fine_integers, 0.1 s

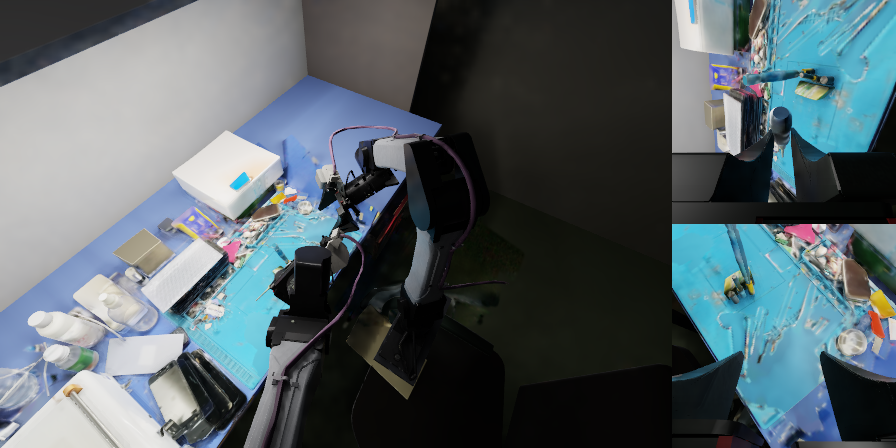R 307 -333 85, 54 70 -47, 79 -61 0, 86. L 289 -140 122, 65 -47 -59, -72 -12 -69, 18. Camera 56 9 703, 30 -46 -83, -84 -54 0
30722,-33341,8540,-21245,-10432,-12701,8643,28918,-13969,12151,-18018,19523,-13183,1829

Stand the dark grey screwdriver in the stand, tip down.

30725,-33337,8566,-21239,-10432,-12709,8676,28982,-15248,14088,-19932,17157,-15639,0
